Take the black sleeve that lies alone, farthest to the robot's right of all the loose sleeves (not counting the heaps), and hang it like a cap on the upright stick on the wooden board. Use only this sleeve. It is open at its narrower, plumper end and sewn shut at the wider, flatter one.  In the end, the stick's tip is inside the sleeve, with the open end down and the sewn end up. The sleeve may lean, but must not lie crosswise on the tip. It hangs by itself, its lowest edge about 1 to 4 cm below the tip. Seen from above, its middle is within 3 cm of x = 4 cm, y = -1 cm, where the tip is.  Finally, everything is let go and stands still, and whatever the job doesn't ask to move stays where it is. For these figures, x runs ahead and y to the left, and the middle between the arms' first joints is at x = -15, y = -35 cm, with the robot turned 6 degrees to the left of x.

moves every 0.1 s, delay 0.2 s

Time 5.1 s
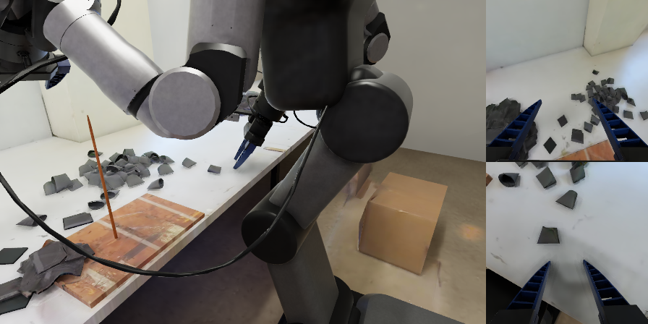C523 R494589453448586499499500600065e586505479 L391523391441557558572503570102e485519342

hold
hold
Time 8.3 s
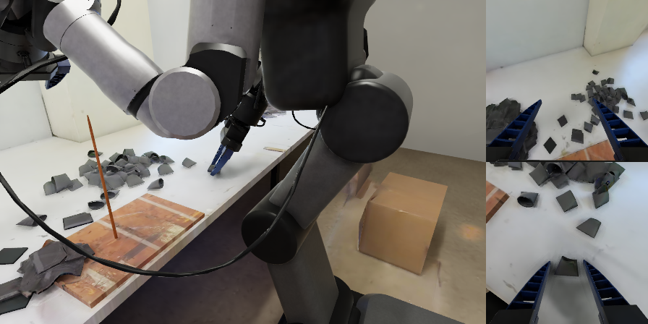C523 R478589443449586496492500600065e570513475 L391523391441557558572503570102e485519342

R500500500500500500460
R500500500500500500460
R500500500500500500460
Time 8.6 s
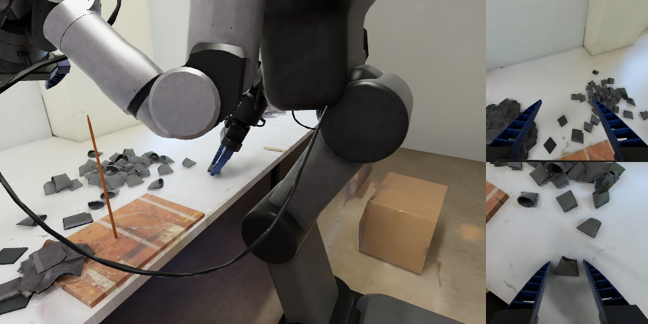C523 R478589443449586496492500600058e570513475 L391523391441557558572503570102e485519342

R500500500500500500460
R500500500500500500460
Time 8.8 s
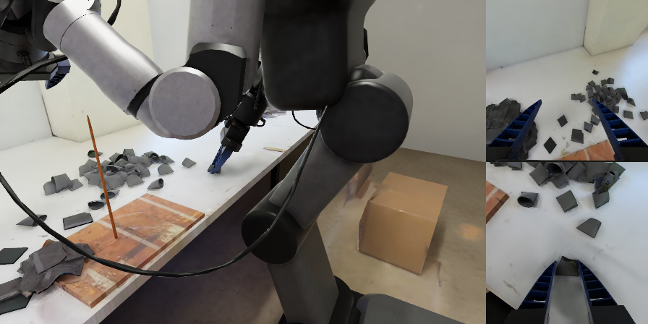C523 R478589443449586496492500600041e570513475 L391523391441557558572503570102e485519342

R500500500500500500461
R495482501
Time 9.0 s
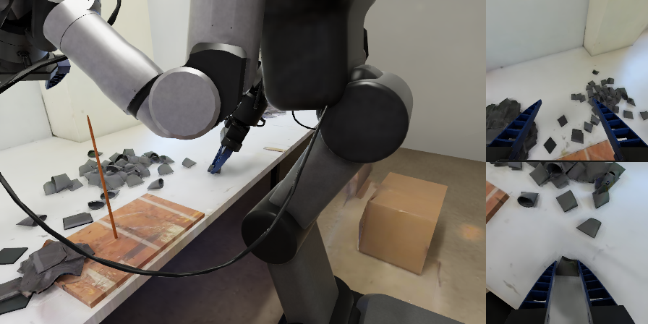C523 R478589443449586496492500600041e570513475 L391523391441557558572503570102e485519342

R490465502
R478451505
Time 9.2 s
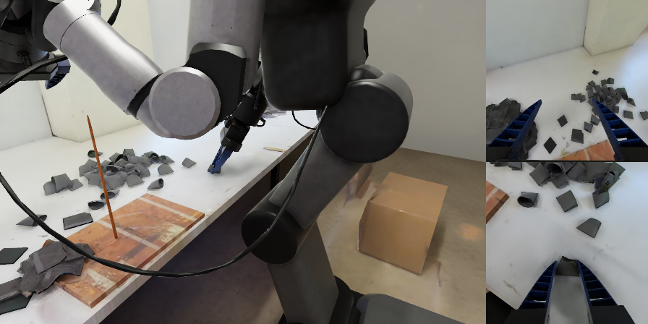C523 R478588443449586496492500600040e570513475 L391523391441557558572503570102e485519342

R473449506
R479467504
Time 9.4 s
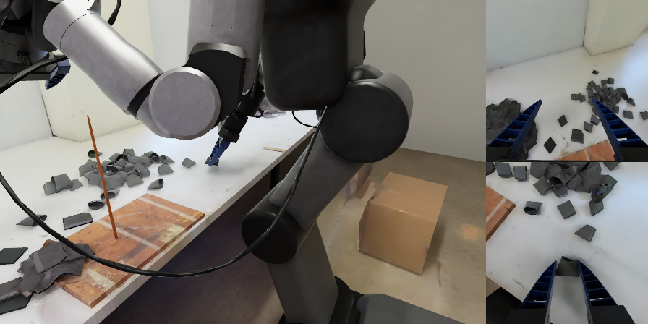C523 R476581443450586496492500600040e568513477 L391523391441557558572503570102e485519342

R490487501
hold
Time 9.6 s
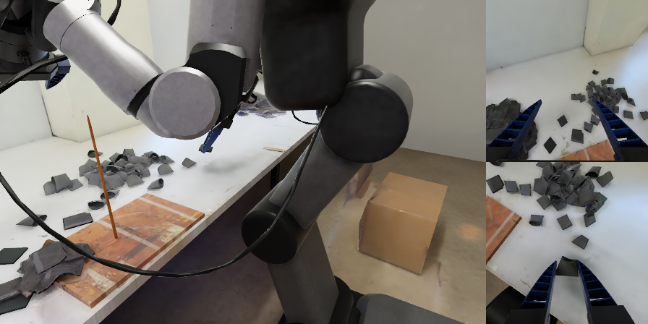C523 R471572445449586496492500600040e563514478 L391523391441557558572503570102e485519342

hold
Re500500501
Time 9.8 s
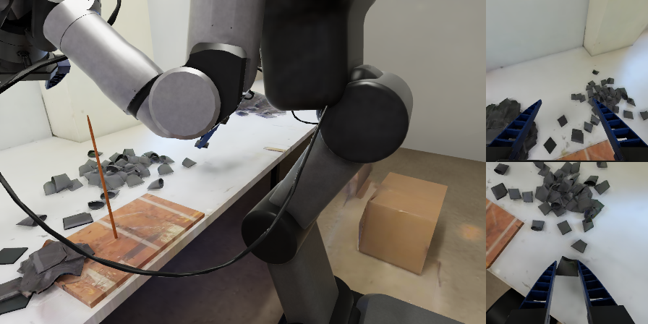C523 R470570445448586496492500600040e562514478 L391523391441557558572503570102e485519342

R498499498498501500490e498500501
R496498494495503501490e497500502
R493496492493505501490e495500502
R491496489492506501490e493500503
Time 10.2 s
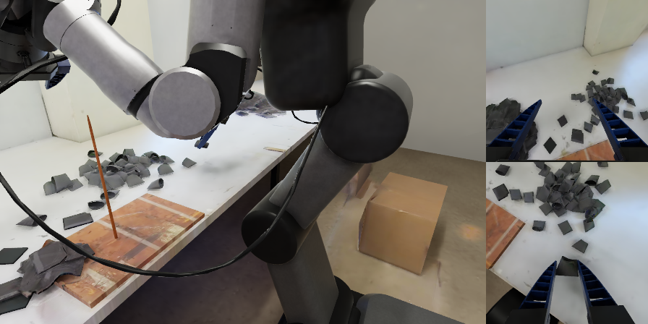C523 R469570444448585494493503600040e562514478 L391523391441557558572503570102e485519342

R488494487490508502490e492500504
R487494484487509502490e491499504
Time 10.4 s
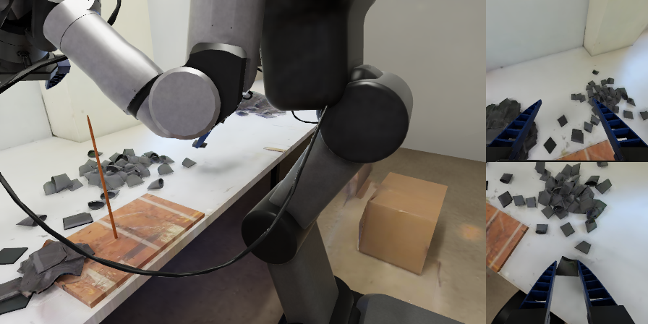C523 R468569442448585492497508600040e561514479 L391523391441557558572503570102e485519342

R487493482485510501490e490499505
R486491481484511500490e488499505
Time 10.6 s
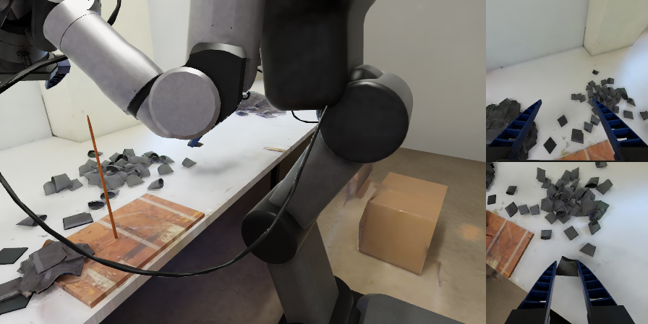C523 R465568438446583488504517599040e559514480 L391523391441557558572503570102e485519342

R485489479483511500490e486498505
R484487478481512499490e486498506
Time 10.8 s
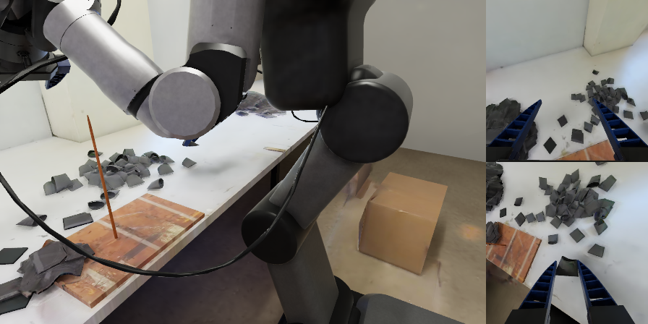C523 R463566434444581482511528595040e557513481 L391523391441557558572503570102e485519342

R484486477479513498490e485497506
R483485477479513497490e485497506
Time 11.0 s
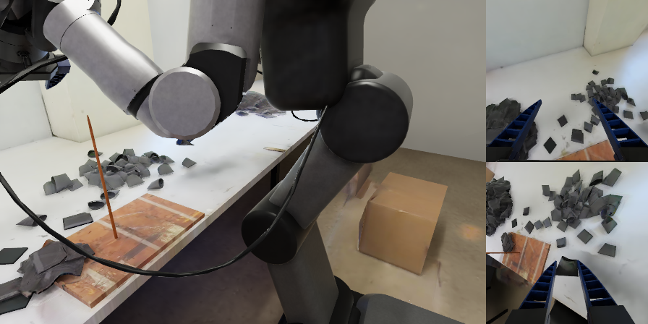C523 R460564429443579476520541589040e554513482 L391523391441557558572503570102e485519342

R485484477478513496490e484496506
R485481476477514495490e484496506
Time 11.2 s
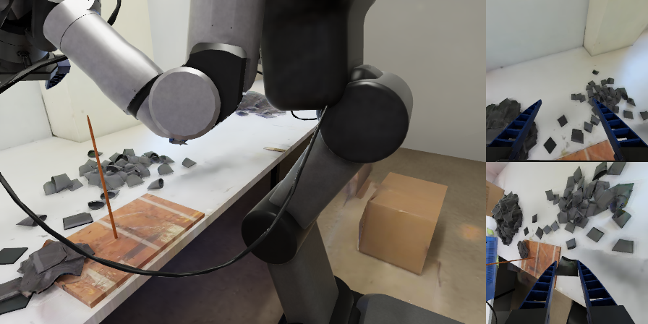C523 R456561424442576470529554579040e551513483 L391523391441557558572503570102e485519342

R485481477477513493490e483495506
R485479477476513492490e483495506
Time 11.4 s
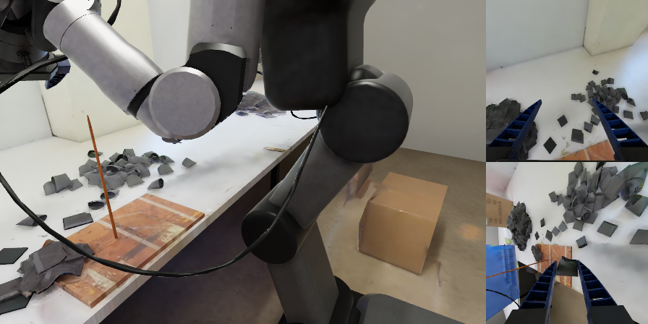C523 R453557419441572463539565565040e548512484 L391523391441557558572503570102e485519342

R485478478476513491490e484495506
R487477479476512491490e484494506
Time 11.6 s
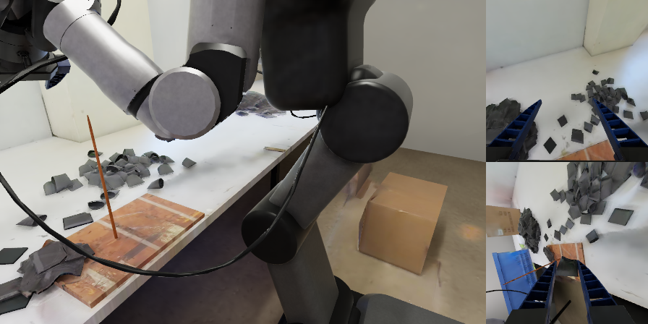C523 R451553414442568456549573548040e545511485 L391523391441557558572503570102e485519342

R487477480476512490490e485494506
R488477482477512488490e485493505
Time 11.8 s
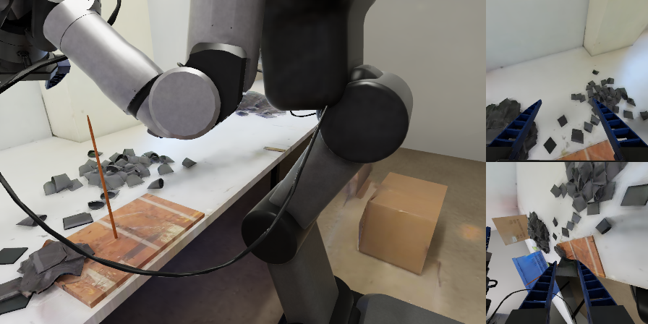C523 R448548409442564450558576529040e541510486 L391523391441557558572503570102e485519342

R489477483478511488490e485493505
R489475484478510488490e486493504
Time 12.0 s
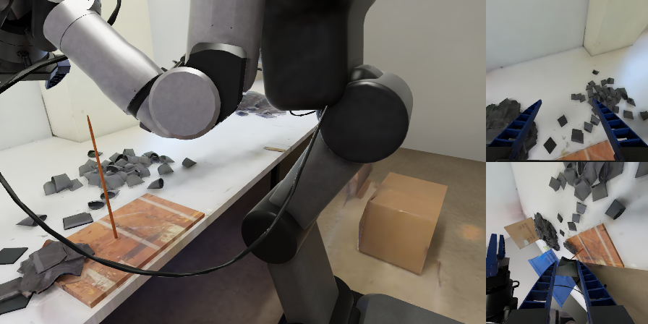C523 R446543405442559444567574509040e538509487 L391523391441557558572503570102e485519342

R490477486479509488490e487493504
R489478488480509488490e487493504
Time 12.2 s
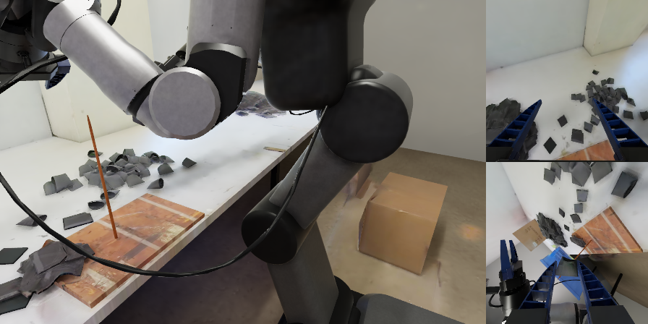C523 R444538401443555439574567491040e535507488 L391523391441557558572503570102e485519342

R491479489481508488490e488493504
R492480491483507488490e489493503
